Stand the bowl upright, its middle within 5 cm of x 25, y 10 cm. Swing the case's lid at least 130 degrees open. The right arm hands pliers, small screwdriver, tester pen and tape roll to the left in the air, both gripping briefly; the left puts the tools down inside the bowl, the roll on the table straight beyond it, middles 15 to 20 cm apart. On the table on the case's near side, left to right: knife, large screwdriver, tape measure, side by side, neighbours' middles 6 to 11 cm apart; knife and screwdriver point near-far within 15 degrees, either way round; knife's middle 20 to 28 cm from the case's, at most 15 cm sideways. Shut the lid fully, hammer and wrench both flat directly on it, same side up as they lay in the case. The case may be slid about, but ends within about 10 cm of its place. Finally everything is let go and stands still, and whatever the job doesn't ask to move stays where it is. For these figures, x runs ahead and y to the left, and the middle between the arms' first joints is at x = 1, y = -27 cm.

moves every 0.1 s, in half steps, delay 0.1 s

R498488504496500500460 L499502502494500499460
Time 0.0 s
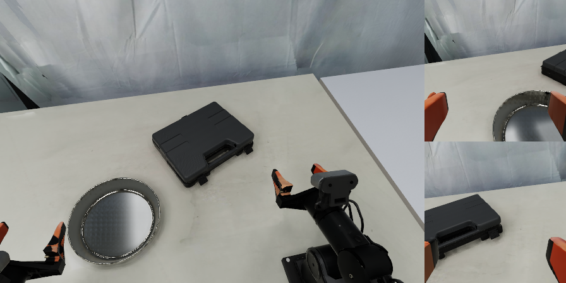C551 R551634334473526593596516523100 L417629300496520598600506503100

R497476510492500498460 L500502504487500498460
R492452525482498495464 L499506511472500497466
R488432537478498495483 L499506515462500496486
R491444531482498495494 L498502513471500496500
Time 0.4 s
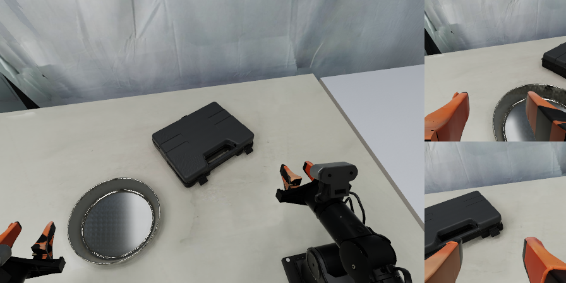C551 R550630336473533590596517522053 L416630301496529596600506502055

R487454543480498494500 L498508513469498495500
R484460557473496491500 L497514514464498495500
R487468547480496492500 L498510513471498496500
R484476557480492485500 L495514511471494492500
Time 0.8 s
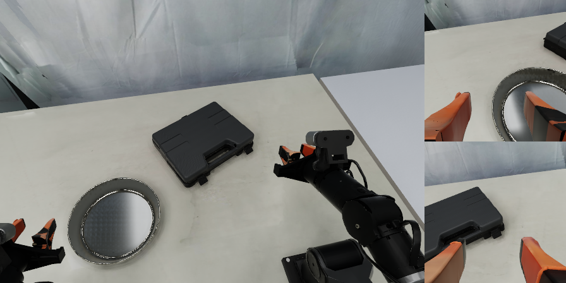C551 R548623343473546585596516522050 L416632303496547588600504502053

R481490567477490479500 L491520509468490488500
R486492558480492483500 L492516507474492489500
R485504560481488479500 L490520506474488485500
R482518565477484475500 L490526506470486480500
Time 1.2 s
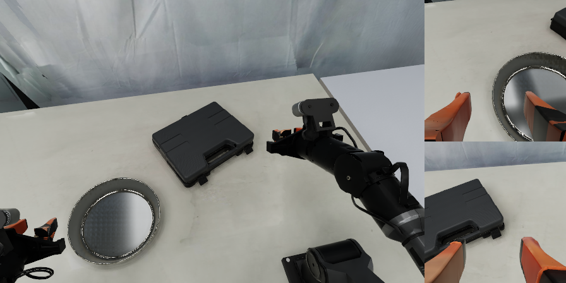C551 R545621352474558577596511524050 L415636304495561579600500506053

R486518554481484479500 L493520505477488484500
R486528554480484478500 L494522504476488481500
R483542554478480477500 L492526503475486478500
R487532547482484482500 L495522502478488482500
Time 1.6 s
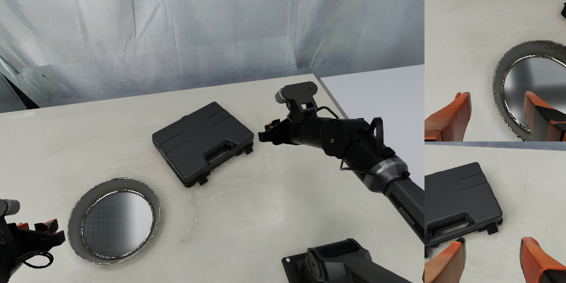C551 R542626361475571566595504531050 L413640304496573569599493514053

R486544545480482483500 L497524501479490480500
R486554545478482482500 L498526499478488477500
R486550540480484483500 L498524499480488478500
R488558537479482485500 L500524500481488477500
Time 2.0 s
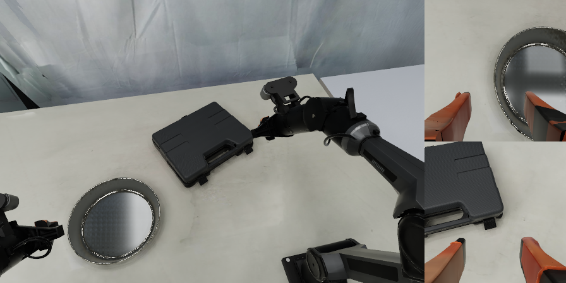C551 R540635368478581553592499540050 L412646304499581558596484523053

R489564535477480484500 L501526498479488476500
R489562530479480485500 L501524498481488477500
R489568526478480486500 L504524497481488475500
R491572522478480486500 L504524497482486473500
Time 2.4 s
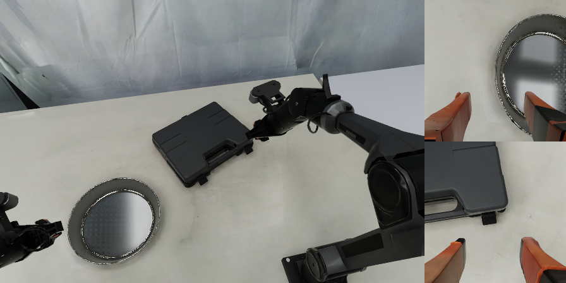C551 R539645373480590540587498548050 L411651303506587548592476532053

R492572520477480488500 L505522498484488474500
R494546512484486492500 L504512500489492481500
R495538511488488494500 L506512501491492482500
R495534509489490495500 L507512499489492481500
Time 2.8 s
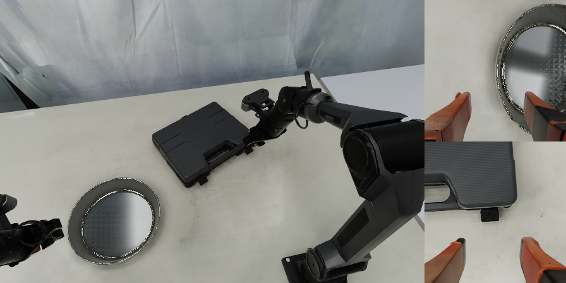C551 R538656375483595527583499556050 L412655302513590541586469540053

R495536509489488495500 L507514499490490479500
R495532506489490495500 L507510499491492482500
R497522505493492496500 L505506503494494486500
R497512505496494498500 L506508501493494483500
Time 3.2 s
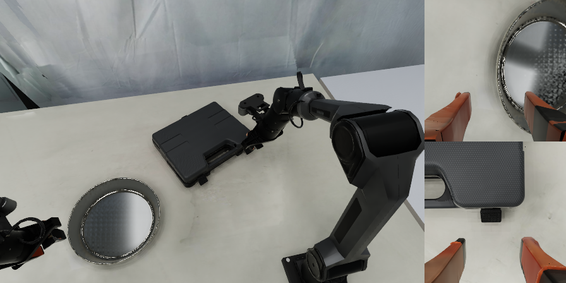C551 R538662375484597521580501560050 L412657301519591537581464547053

R498506504 L506510501492492480500
R497502505 L509512500491490478500
R497500505 L509510500491490478500
R497500505 L508510502491490478500
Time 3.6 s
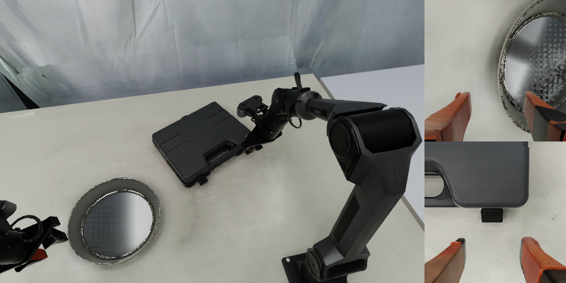C551 R538663375484597519579501561050 L413660300526591533574459553053

R499498506 L510508503494490477500
R499498506 L507504504496492482500
R500498504 L506500505499496488500
L504498505501498494500
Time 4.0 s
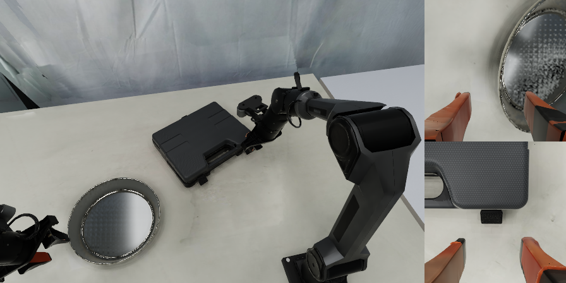C551 R538663376484597519579501561050 L414662300533589531567455559053

L502496505
L503496504
L503498504
L503498504
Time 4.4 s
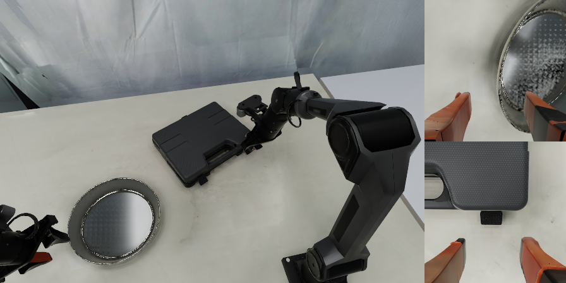C551 R538663376484597519579500562050 L414662300534589531566454559053

hold
hold
hold
hold
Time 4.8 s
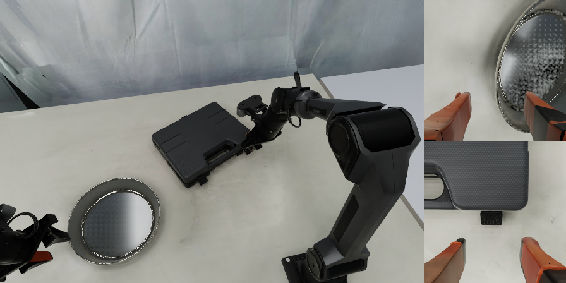C551 R537663376484597519579501562050 L414662300535588531566453559053

hold
R495510502 L504510505
R492522507498500499500 L507520508
R487538511 L511536514
R486544518 L512544515
R487542520 L513544514
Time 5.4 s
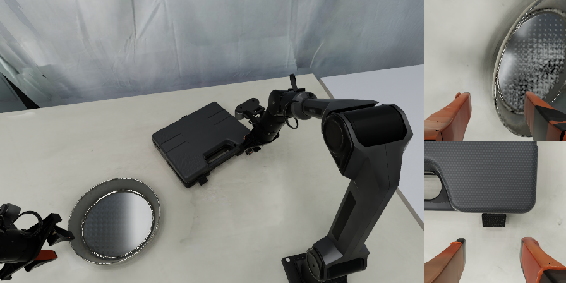C551 R536667376485597517578502562050 L416665302537588531565452559053

R491528518 L509534509
R492522516 L506528505
R493518514 L507524504
R494518512 L506522501
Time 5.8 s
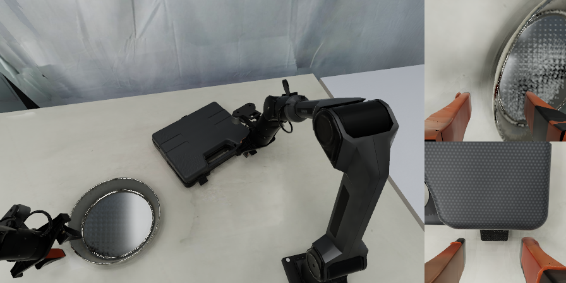C551 R535673378485597517578502562050 L417670304536588532565452559053

R495518511 L506520501
R496516512 L505520498
R496516512 L505518498
R497516510 L505518498
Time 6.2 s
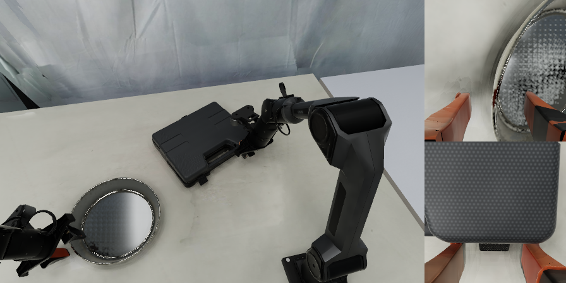C551 R534676379485597517579502562050 L418673305536588532565452559053

R497510510 L505514496
R498504508 L503510495
R498500508 L502506492
R499498506 L502504492
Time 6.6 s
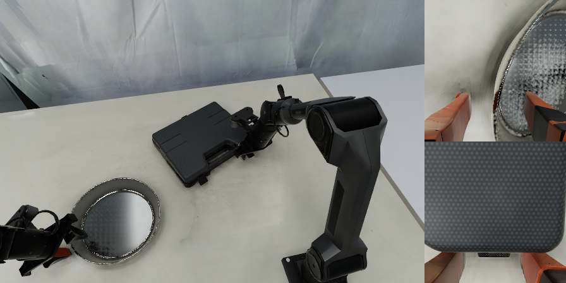C551 R534678379485597517579502562050 L418674306535588532565452559053

R499498506 L502504492
R499498506 L502504492
R500498504 L501504494
R498500504502500501472 L500502496497502501460
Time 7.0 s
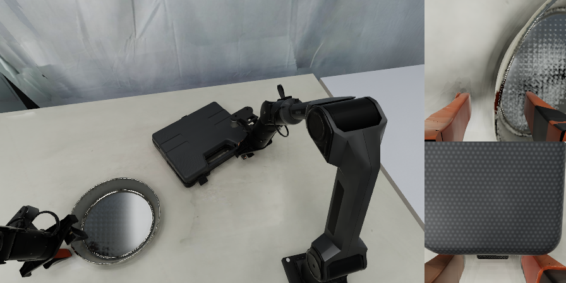C551 R534678379485597518579501562050 L419674305535588532565453559053

R499500502500500500472 L499500497497502501460
R500500500500500500484 L500500500500502500462
R500500500500500500495 L499500502500502500482
R500500500500500500495
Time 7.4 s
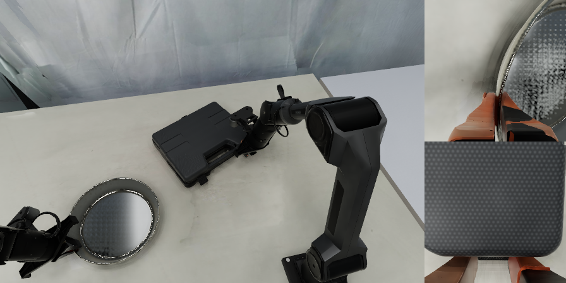C551 R534678380484597518579501562027 L419675305535589530566454559005

R500500500500500500495
R500500500500500500505
hold
hold
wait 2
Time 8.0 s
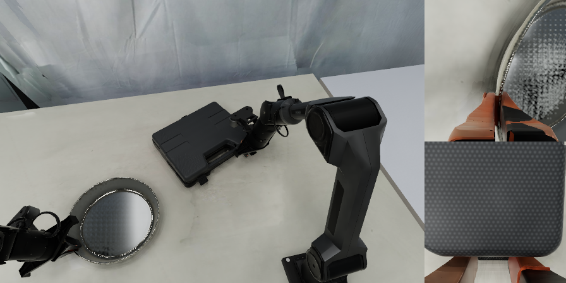C551 R534678380484597518579501562027 L419675305535589530567454558005

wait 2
R505498496 L503494499
R505498491500504500500 L503488499501498498496
R515498474500510500500 L489474495
R524496458500516500500 L475462492502498501496
R531498444497522501500 L452462484502496501496
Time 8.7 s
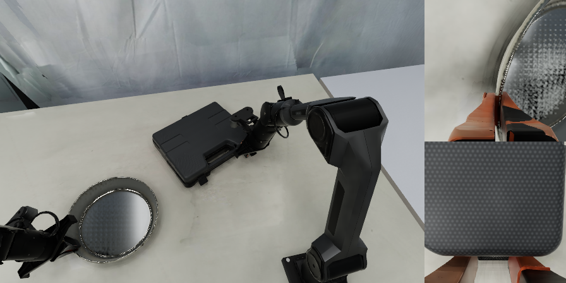C551 R534678378485597519580501560027 L418673304535589530565454560005

R536498438497526501500 L432470479502494501496
R531498448497522501500 L442480481
R534500448496522498500 L439486482505498503496
R535500446496524498500 L432488479505500503496
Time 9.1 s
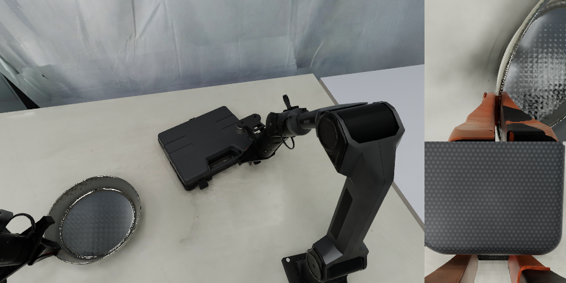C551 R537677371486597521586501552027 L408669301534589532561454564005

R532500451496522498500 L442490481504500502496
R533502449497522501500 L437492479502500501496
R533502445497524501500 L431494476502498501496
R530502450497522501500 L443496480
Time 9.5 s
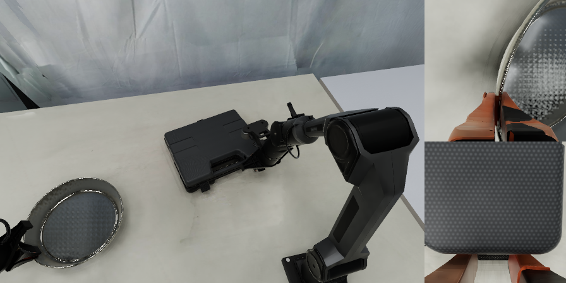C551 R541677364488597523590501543027 L398668298532588534559453566005

R531504448496522500500 L439498480502500501496
R532502447496524500500 L433500477502498501496
R529502452496522500500 L443498480
R525504461494518499500 L443500480502498501496
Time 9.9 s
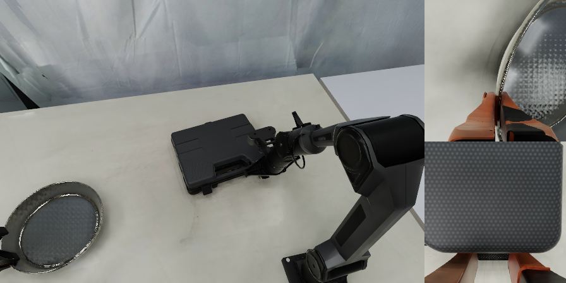C551 R544677358490597524594501535027 L386669294531589535557454568005

R520504470494514499500 L447500482
R518504473496514500500 L447502482503500499496
R516504477496512500500 L462500487
R515504479496510500500 L473504491502500501496
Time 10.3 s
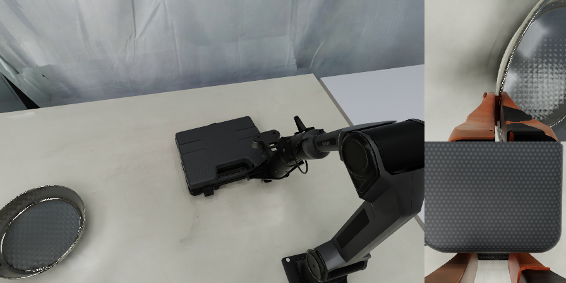C551 R545676355492597524595500531027 L377670291530589536555454570005

R512504481496510500500 L480508492
R511504483496508500500 L481510493
R511504483496508500500 L479510493
R513504484496508500500 L480508494503502504496
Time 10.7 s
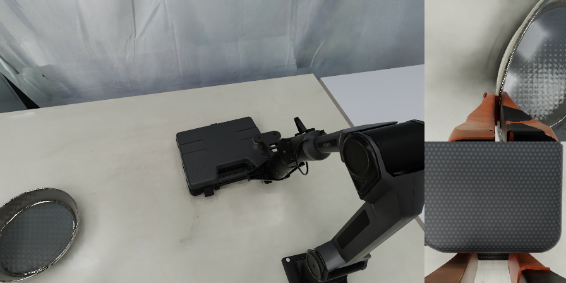C551 R546676355492597525595500530027 L374672290531588536553453570005

R510504485496508500500 L486508497
R508504488496506500500 L492512498
R506502492 L495514502
R504502497 L496510503
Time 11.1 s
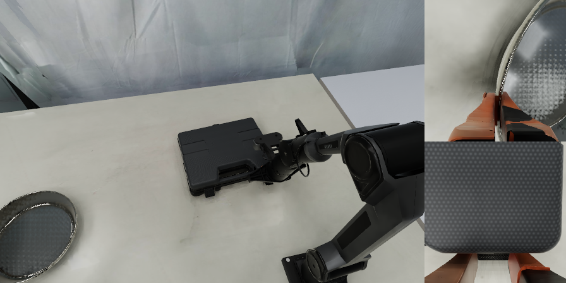C551 R546677353493597524596500528027 L372674289530588535554453570005

L499504502
L500502500
hold
hold
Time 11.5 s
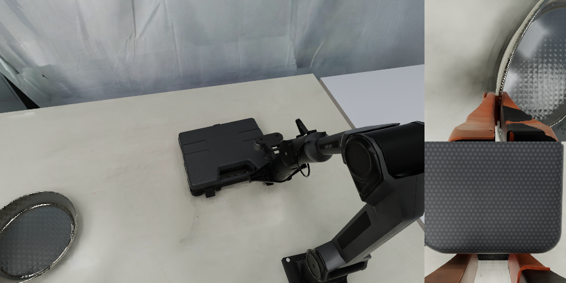C551 R547677353493597524596500528027 L372675290530588536555453570005

hold
hold
L500500500502500501536
L500500500500500500536
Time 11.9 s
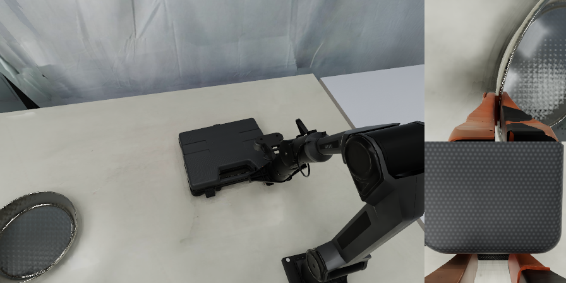C551 R547677353493597524596500528027 L372675290530588536555453569009

L500500500500500500526
L500500500500500500507
hold
hold
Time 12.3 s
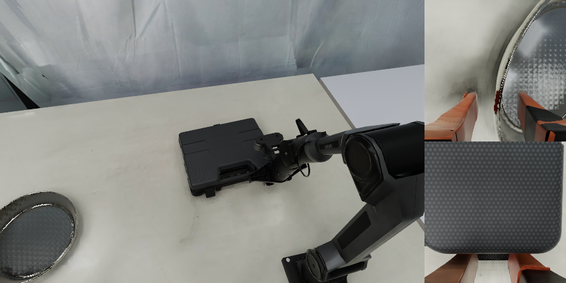C551 R547677353493597523596500528027 L372675290529588537554453570040

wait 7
R499490502502498501500 L497490496
R501482503 L494480490
R499456506506496501500 L487454482
R496430512513494502500 L478432473
R490402524518494505500 L485420486497510505500
R487384534520494506500 L496418498495516511500
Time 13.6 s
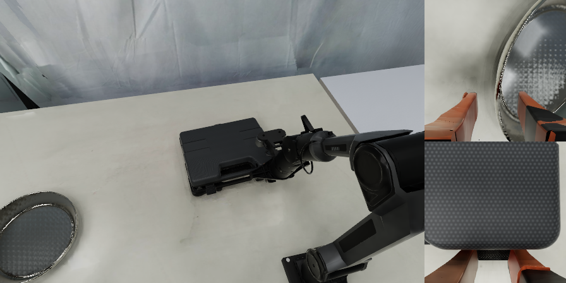C551 R547671353493597525596501527027 L370668287529588537554453569040

R485388542518494505500 L512430515492522516500
R482394549521494504500 L521440529493526519500
R482402553521494504500 L526448536493526519500
R484428544519494503500 L517464524495518513500
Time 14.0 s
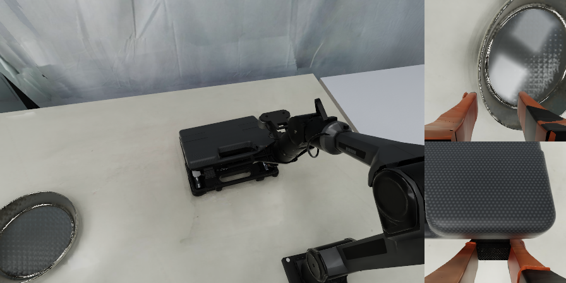C551 R546656358491595529596501527027 L371658290526591531565460564040

R481428551521494504500 L518466523496516516500
R478424561522494505500 L522462527497520519500
R474414572525494504500 L528456533495524522500
R478432561522494505500 L519470523496516516500
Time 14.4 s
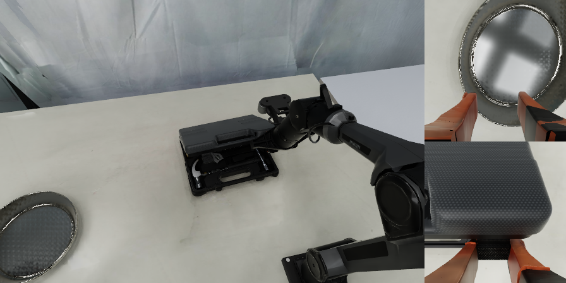C551 R544647363489593534596501527027 L375652295521594527575467557040

R477438562522494505500 L520472522498516517500
R475440566521494504500 L526470524500518518500
R471432578523494503500 L532464530502524523500
R476448560519494503500 L521474520501516516500
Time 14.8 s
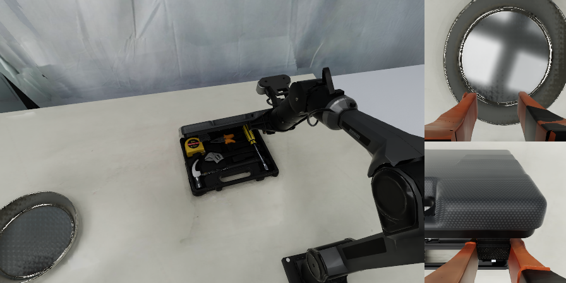C551 R542639372487590541596501527027 L379648299516596525584474548040

R474450563521496504500 L522478518502516517500
R470442581529494506500 L527478523505518521500
R463430598532494508500 L535474527506522523500
R467438582530494507500 L521480520504514518500
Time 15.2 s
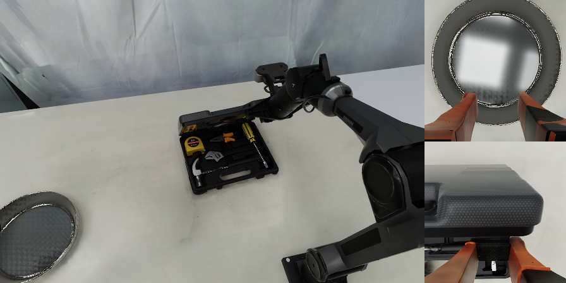C551 R540635379487590543596501527027 L385644303510596525591481538040

R464440587532496508500 L522482518507514517500
R460440594534496508500 L527484521510518521500
R455438610537496510500 L536480525512522524500
R452446615536496509500 L537480524513522523500
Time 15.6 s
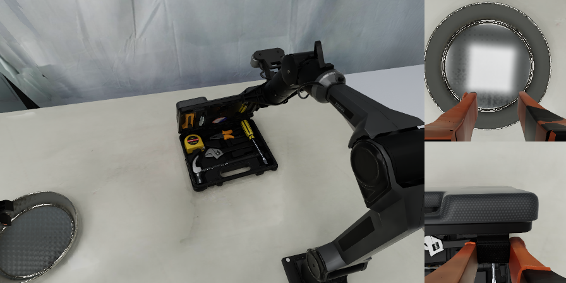C551 R538630389486586549596501527028 L390642306504596527595488528040

R452456615532494508500 L536482521514520521500
R452468610528494507500 L535484520515520519500
R454482607522496505500 L524486515512514515500
R456494603519496503500 L512488511510508512500
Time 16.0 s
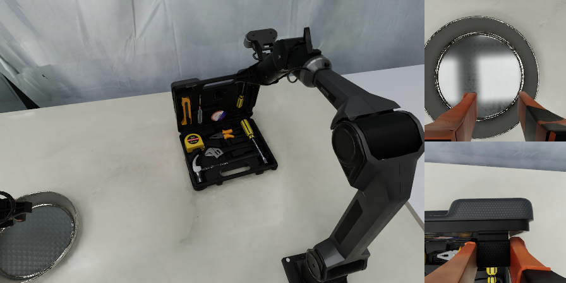C551 R533626406483579559596501528028 L397640309499594533599496515040

R456502599516496504500 L507490508507504508500
R459514593514496503500 L501492507505502507500
R461524590513496502500 L499492506504502505500
R460530587513496502500 L495492504504500505500
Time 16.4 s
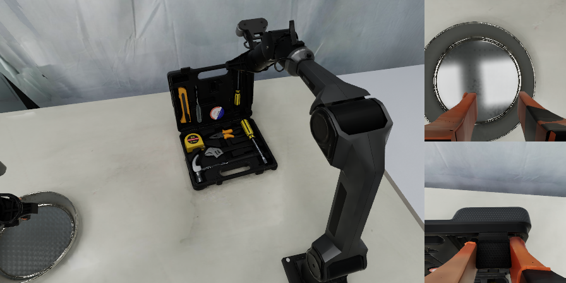C551 R528627421481575564596501528027 L399639310498594535599498512040

R462542582511496501500 L495492504504500505500
R464552578509496500500 L495492504
R464558574507496499500 L495492504
R466566566504496500500 L496494503
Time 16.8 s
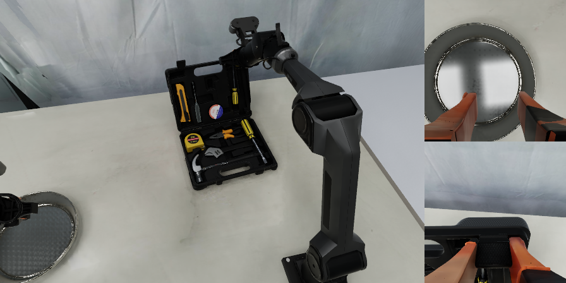C551 R524632435480570568596501528027 L399639310497593535599498512040

R469574560 L499496502
R470580554502496496500
R473588549502496496500
R474594543500494496500
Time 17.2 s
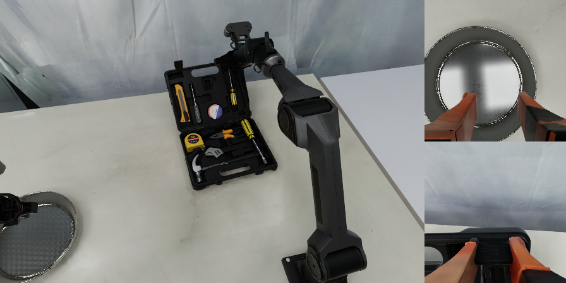C551 R520641446479568571596502527027 L399638310496593537599500512040

R475590532498494495500
R476592524496492494500
R477594519497492492500
R476590512498490490500
